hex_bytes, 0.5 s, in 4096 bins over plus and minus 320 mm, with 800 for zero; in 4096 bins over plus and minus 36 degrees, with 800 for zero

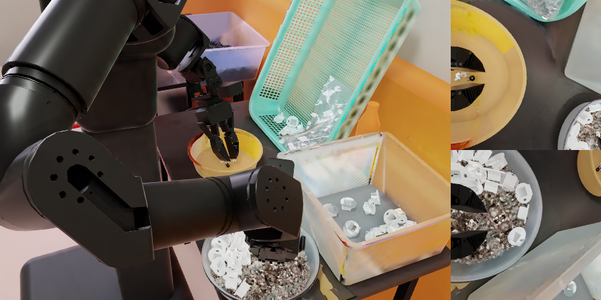R 94 644 548, 8 88 46, 99 0 -16, 27. L 8 647 880, 32 87 -39, -77 0 -64, 18. Camera 686, 0 58 81, 100 0 0

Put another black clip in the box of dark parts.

86F7E376C8948136DDB397DB80C8447F97FD7FDD2E
